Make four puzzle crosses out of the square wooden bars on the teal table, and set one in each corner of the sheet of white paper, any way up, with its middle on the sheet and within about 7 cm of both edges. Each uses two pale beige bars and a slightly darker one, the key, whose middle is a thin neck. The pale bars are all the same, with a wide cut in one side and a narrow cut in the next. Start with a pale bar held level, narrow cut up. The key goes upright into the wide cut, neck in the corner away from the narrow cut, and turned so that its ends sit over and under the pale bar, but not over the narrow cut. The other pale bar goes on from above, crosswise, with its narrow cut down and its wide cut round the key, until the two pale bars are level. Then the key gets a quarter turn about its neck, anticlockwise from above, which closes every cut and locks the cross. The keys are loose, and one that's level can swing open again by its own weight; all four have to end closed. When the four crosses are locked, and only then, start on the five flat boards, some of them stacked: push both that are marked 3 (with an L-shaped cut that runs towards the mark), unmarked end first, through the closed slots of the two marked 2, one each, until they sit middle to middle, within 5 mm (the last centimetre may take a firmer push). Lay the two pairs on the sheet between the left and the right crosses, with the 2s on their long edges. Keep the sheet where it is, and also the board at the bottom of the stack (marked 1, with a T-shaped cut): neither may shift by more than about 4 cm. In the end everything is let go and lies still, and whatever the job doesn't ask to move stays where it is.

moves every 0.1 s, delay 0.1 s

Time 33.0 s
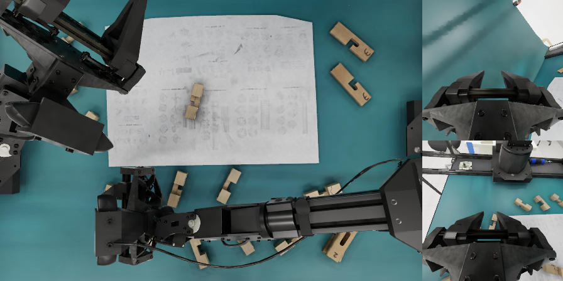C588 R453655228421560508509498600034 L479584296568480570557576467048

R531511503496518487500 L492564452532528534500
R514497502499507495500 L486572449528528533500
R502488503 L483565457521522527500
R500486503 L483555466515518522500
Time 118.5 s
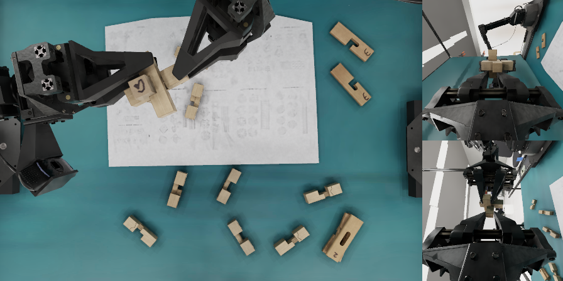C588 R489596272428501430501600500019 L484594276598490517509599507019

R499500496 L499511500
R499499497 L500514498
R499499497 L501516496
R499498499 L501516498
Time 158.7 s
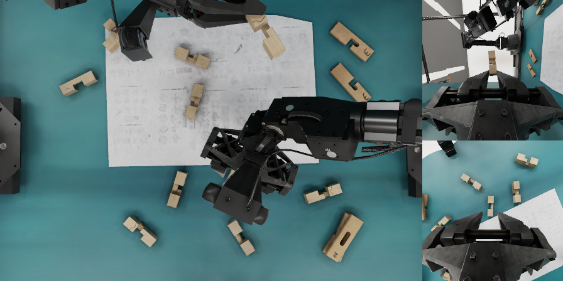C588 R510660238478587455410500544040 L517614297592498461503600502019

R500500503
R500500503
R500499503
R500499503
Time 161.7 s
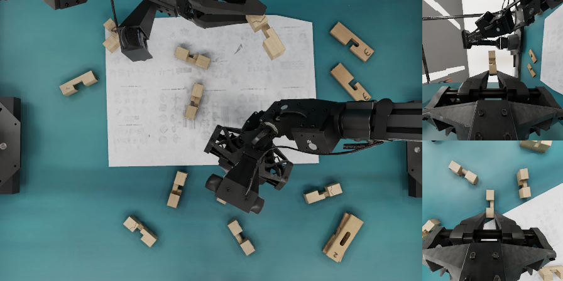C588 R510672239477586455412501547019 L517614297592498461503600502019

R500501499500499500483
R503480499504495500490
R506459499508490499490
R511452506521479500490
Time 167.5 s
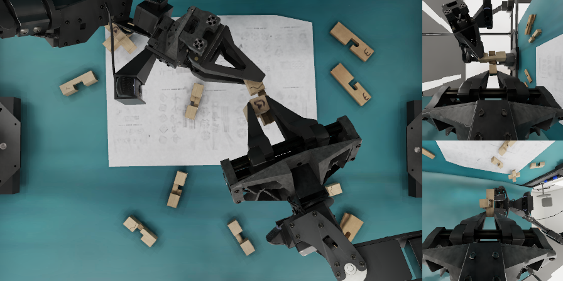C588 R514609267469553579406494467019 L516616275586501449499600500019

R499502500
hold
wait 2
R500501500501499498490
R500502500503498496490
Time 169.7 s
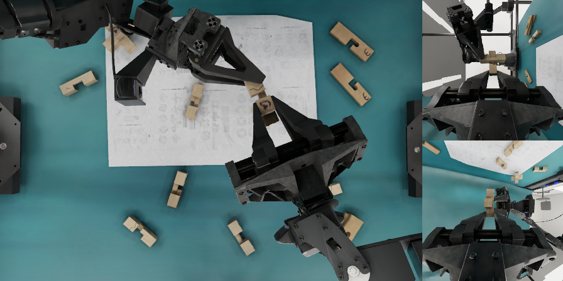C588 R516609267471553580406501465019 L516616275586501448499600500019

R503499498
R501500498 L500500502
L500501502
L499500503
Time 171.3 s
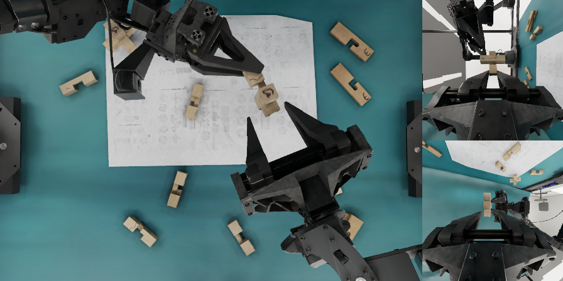C588 R517610264470553579407501464046 L516615278587500451499600499019

R500498508 L501500490
R499499506 L501501492
R500498500 L500501496
R502496496
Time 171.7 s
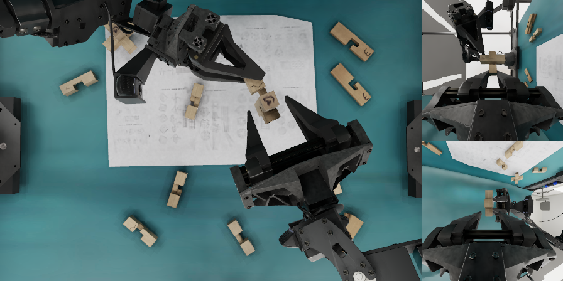C588 R517609266471553580406501465046 L516615275586500449499600499019

R503494490
R503491486
R515485474498497500500
R527479466497495500500
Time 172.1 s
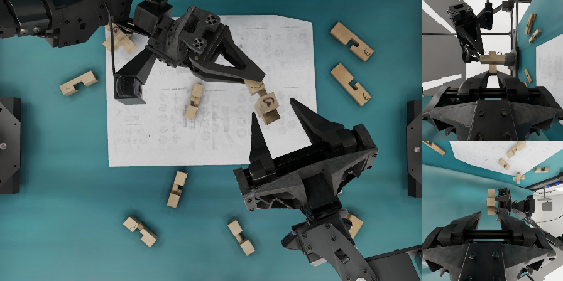C588 R519608264473552581406503467046 L516616275586500449499600500019

R549491475494493496500
R566509488492491491500
R562540504485500482495 L497487494
R551563513480509474495 L495474488
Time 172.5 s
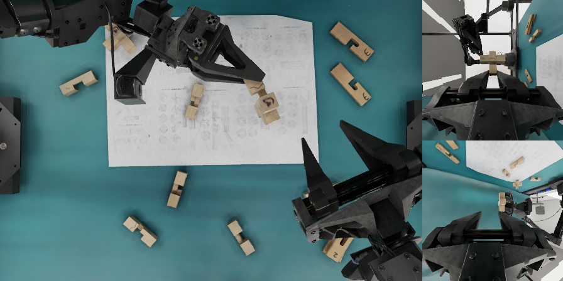C588 R536607257471560574408505460045 L516615275586500449499600500019

R539576514473518470500 L493459482
R533578512469523470500 L492452477
R523574504465526474500 L492450475
R515568498463529478500 L491450476
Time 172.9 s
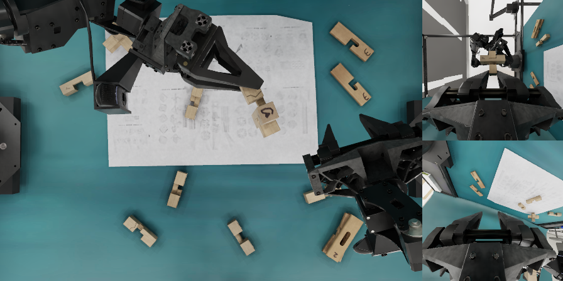C588 R550630261507585552406523475042 L513601270586500449499600499019

R495559496461531485500 L491451477
R475550495461533493500 L492452477
R448539503465531502500 L494458482
R429531510471528508500 L497464486
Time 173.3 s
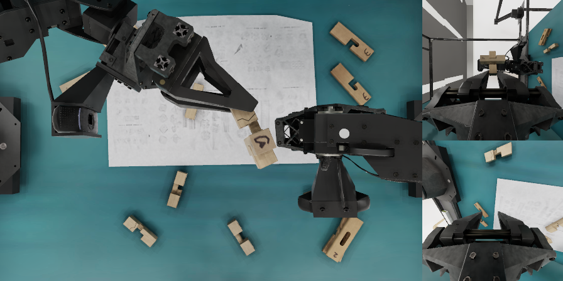C588 R547650262532595503405532498042 L509585261586501448498600499019

R419521519480520512500 L499478493
R415514523486515515500 L502489498
R414509526492509516500 L503494500
R414506527496506517500 L503496501
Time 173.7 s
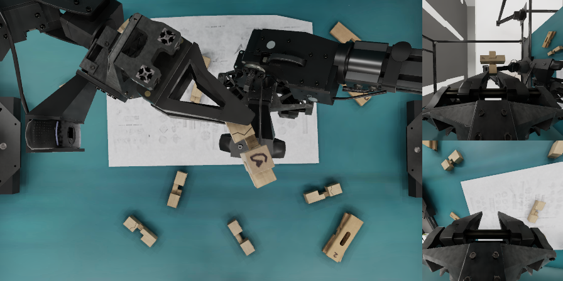C588 R521658270516596476403520515042 L508579259586501448499600500019

R423504525498504516500 L503496501
R432502523499503515500 L503495500
R456499513499502510500 L503497501
R478497505499501506500 L502499500
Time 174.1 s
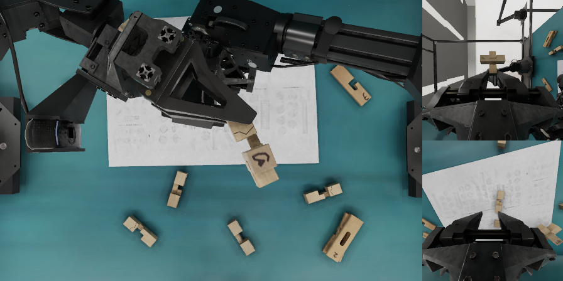C588 R497661280500597475402505520042 L508578259586501449499600500019

R490494499499501504500
R493494497499500503500 L501502500
R494494497498500503500
R494494497
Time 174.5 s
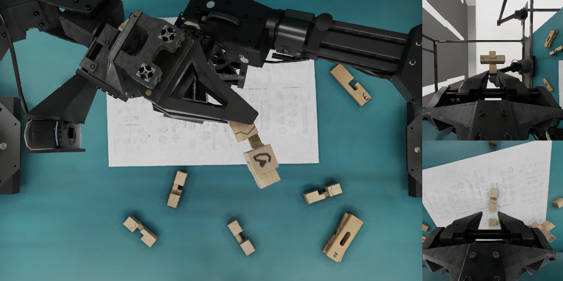C588 R495661282497597475402503521042 L508577259586500449500600500019

R495495498
R498497499
R499498500
hold
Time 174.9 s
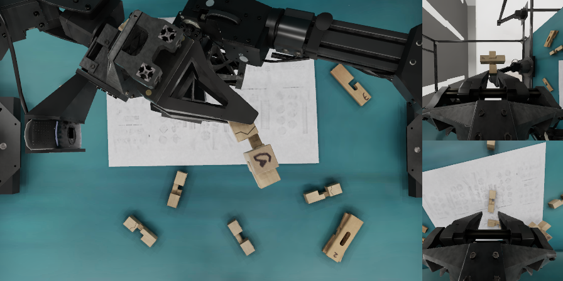C588 R493660281495596473402501520042 L508577259586500449500600500019

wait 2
R500508501501506500500
R499516501500511500500
R501522500500508499500
R503524499500504499500
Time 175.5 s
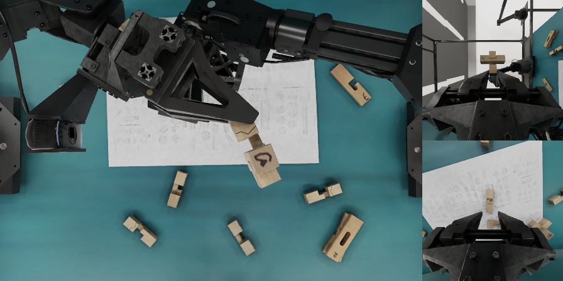C588 R492662282492596475404499527042 L508578259586500449499600500019

R504524499
R504522499
R505518498
R505515498
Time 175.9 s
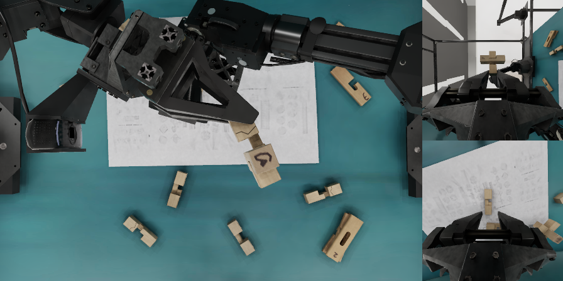C588 R492667282491596475404499529042 L508578259586500449499600500019

R505512498
R505510498
R505508498
R505507498
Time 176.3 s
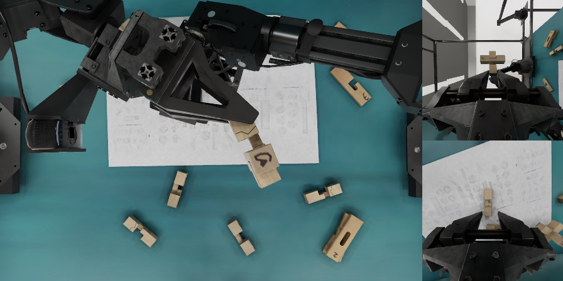C588 R492669282491596475405499530042 L508578259586500449499600500019

R505507498
R503505498
R502503499
hold
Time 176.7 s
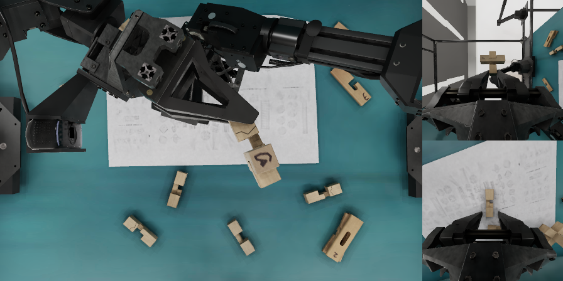C588 R493671282492596475404500530042 L508578259586500449499600500019

hold
hold
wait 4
R500499500500500500460
R499499499500500500460
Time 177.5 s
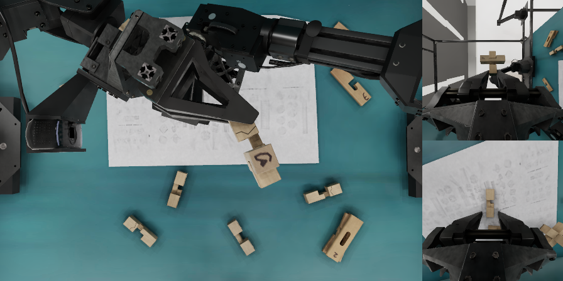C588 R493671281493596475405500530027 L508578259586500449499600500019

R500499500500500500474
R500500499500500500483
R499499500500500500483
R499499500500500500483
R505478500502497499490
R510456500504493498490
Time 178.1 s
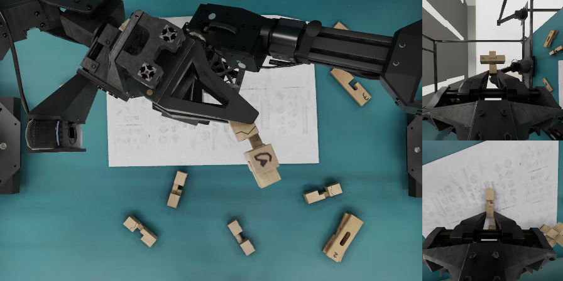C588 R494671281494597475404501529019 L508578259586500449499600500019

R535443504514479493490 L488509503500499500490
R556440507522467489490 L477517504
R570448509527459484490 L464526508501497500490
R574455512528457481490 L456528511501496500490
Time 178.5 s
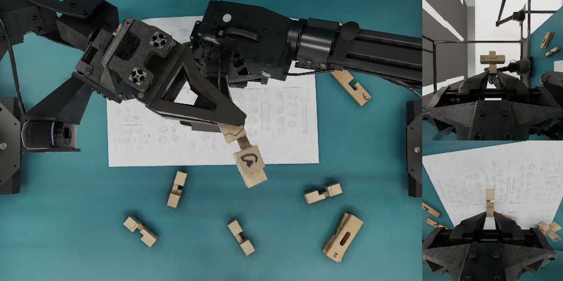C588 R508656283510599491401510503019 L504582259586501448499600500019

R568457512528457479490 L460536515501496500490
R561457510527457479490 L468542518501495500490
R550455506527456479490 L490545521500495501490
R542453503527456479490 L509545524500495501490
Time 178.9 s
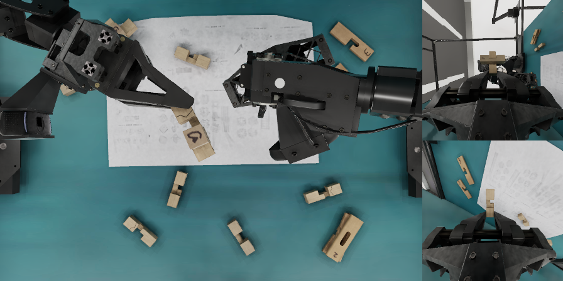C588 R531642286528591532417539460019 L493593265588501453500600502019

R533451499528457479490 L527544523499496502490
R526450496529457480490 L536539523499497502490
R518449492531457481490 L541531521500497501490
R513448490532458482490 L543527519
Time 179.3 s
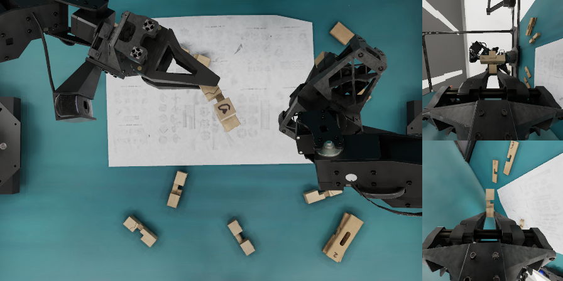C588 R542625284520568571458571443019 L503607273590503457498600502019

R508456490528466486490 L536522514
R505464491523474490490 L528517511501499500490
R501479496515486494490 L515509506
R500490499508493497490 L506504502
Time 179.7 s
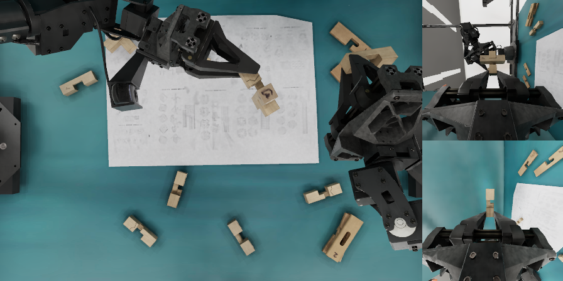C588 R546611280497544590490589456019 L515615278591503459497600502019

R499497501505497498490
R498498500504498498490
R498499500503499498490
R498499500503499498490 L500499498
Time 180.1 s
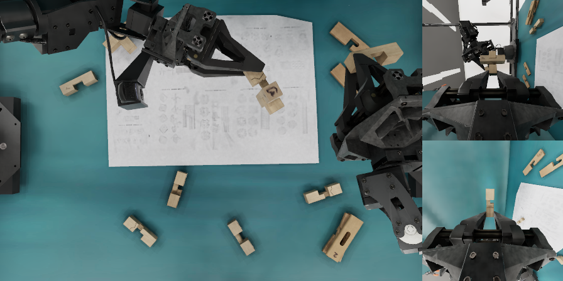C588 R546610280495541591491591459019 L516616279591503459497600502019

R498500500502499498490
R498501500
hold
hold
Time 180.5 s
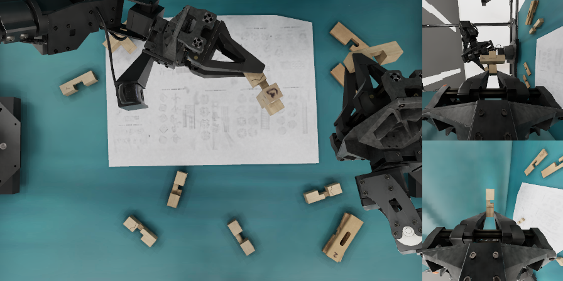C588 R546609280494539592493592460019 L516616278591503459497600503019

hold
R483486496505497500490
R466470492510493501490
R445456483517490502490
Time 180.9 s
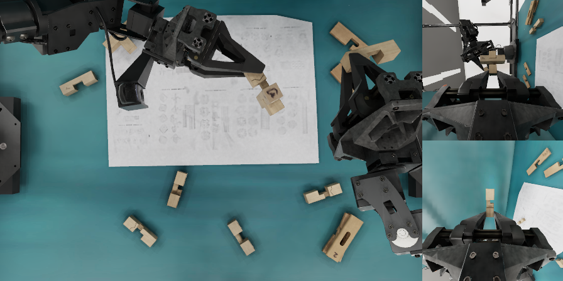C588 R541606280492534594496594466019 L516616278591503459497600503019

R434448478521489501490
R429467470528488494490
R428486465533488488490
R448509477525491490490
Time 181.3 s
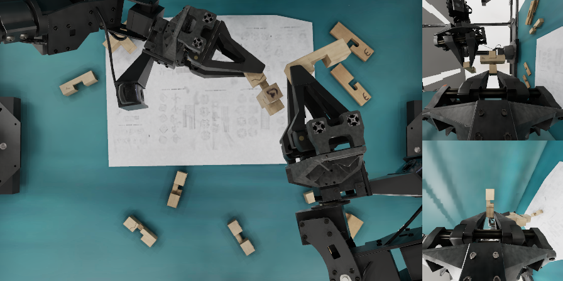C588 R520596273481509598507599492019 L516616278591503459497600503019

R469521493514495495490
R487514503505499500490
R495504506
R499497505
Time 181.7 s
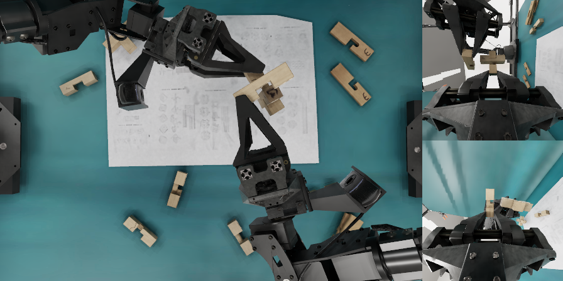C588 R509602268474494596516598510019 L516616278591503459497600503019

R500495504
R500495505
R500495504
R500495503
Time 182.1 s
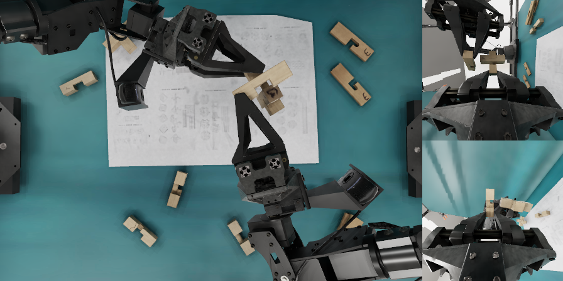C588 R509602269475494597516598510019 L516616278591503459497600503019

R500496501
R501497500
R500497500
R500497500
R501498500
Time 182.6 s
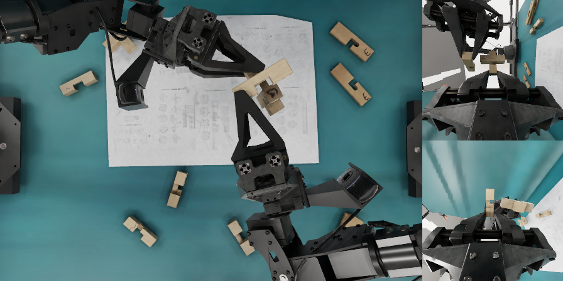C588 R509602270475494597514598510019 L516616278591503459497600503019

hold
hold
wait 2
R501502500501503498490
R502503500501506498490
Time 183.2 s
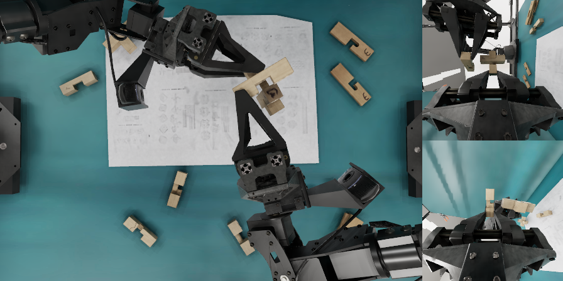C588 R509601270476494597514599510019 L516616278591503459497600503019

R501508500501505498490
R499513500500503497490
R498515500
R498515500
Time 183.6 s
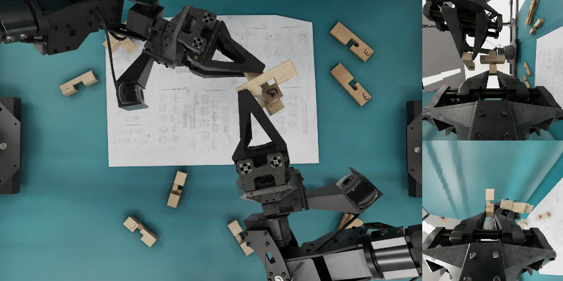C588 R510602270480494598515598509019 L516616278591503459497600503019

R498517500
R498518500
R499515501
R501511501
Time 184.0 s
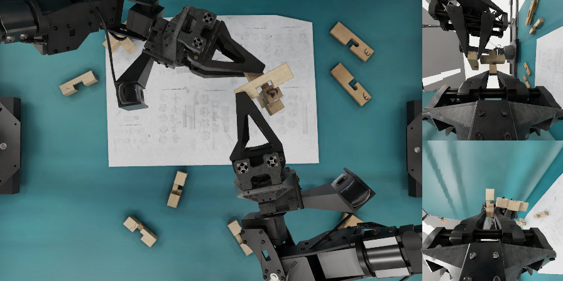C588 R509605269480494598514599509019 L516616278591503459497600503019

R504509503
R506508504
R506506505
R506504506
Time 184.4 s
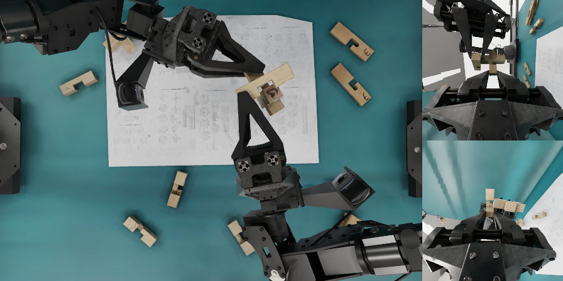C588 R510606270480494598515598509019 L516616278591503459497600503019

R506503505
R505503503
R503504502
R502505501
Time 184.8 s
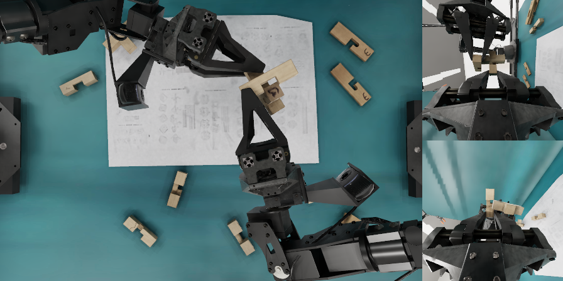C588 R511606271480494598515598509019 L516616278591503459497600503019

R502506501500500500490
R502508501500500501490
R501508501499500502490
R500508501497500503490
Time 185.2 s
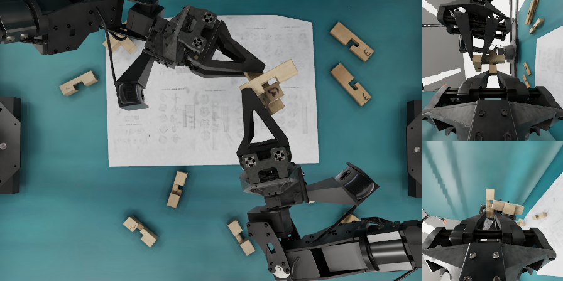C588 R511606271479494598512599509019 L516616278591504459497600503019

R501508501497501503490
R501508500497501503490
R501507500497501501490
R501508500
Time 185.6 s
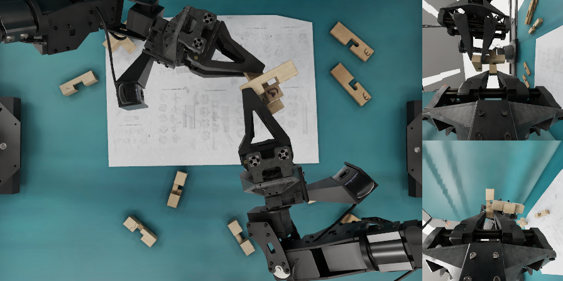C588 R511606271480494598507600507019 L516616278591504459497600503019

R501507500
R501507500
R501507500
R501506500
R501506500
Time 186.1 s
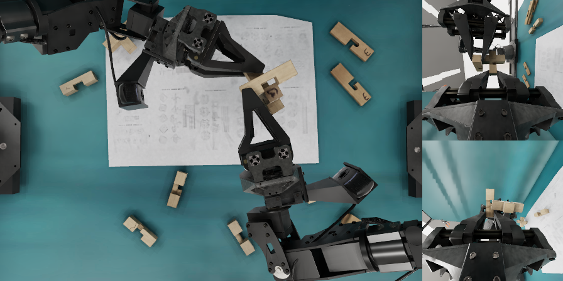C588 R511607271480495598507600506019 L516616278591504459497600503019

R501506500
R500506500
R501505500
R501505500
R500505500
R500504500
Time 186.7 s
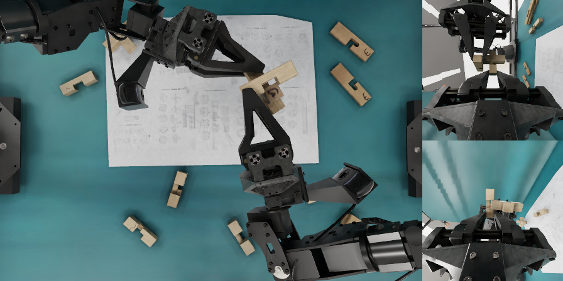C588 R511607271480496598507600506019 L516616278591504459497600503019

R500504500
R500503500
R500503500
R500503500
R500503500
R500503500
R500503501
R500502500
R500502500
R500502500
R500502500
R500502500
R500500498498497502490
R500498496495494504490
R501499494494491506490
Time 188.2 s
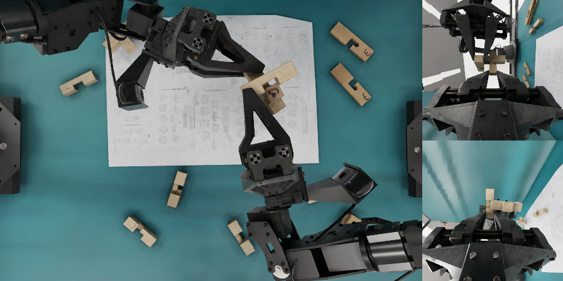C588 R512608271480497598506600504019 L516616278591504459497600503019

R502500493494490506490
R502500492493493501490
R502494492491496496490 L500503502
R501499493487497491490 L500503502
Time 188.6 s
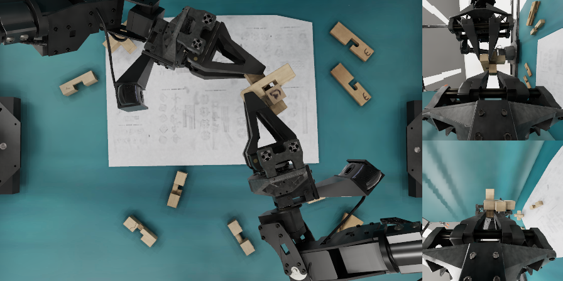C588 R512610270472506596503600495019 L516615277591503459498600502019

R500503495484498488490 L499503503
R500506497488499492490 L499500503
R499510498493499497490 L499500505
R499510499 L499499505
